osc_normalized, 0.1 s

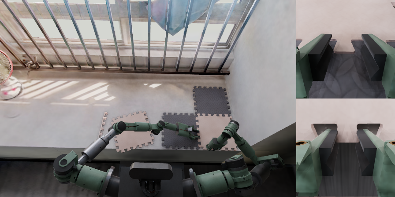R 266 -449 19, 0 -1 -100, -1 -100 1, 20. L 378 -351 26, -2 -87 -49, -100 1 3, 33. Camera -107 -1 1380, 51 3 -86, 4 -100 -1

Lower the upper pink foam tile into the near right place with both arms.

[-0.001, 0.000, -0.007, 0.000, 0.000, 0.000, 0.14, 0.000, 0.000, 0.000, 0.000, 0.000, 0.000, 0.09]
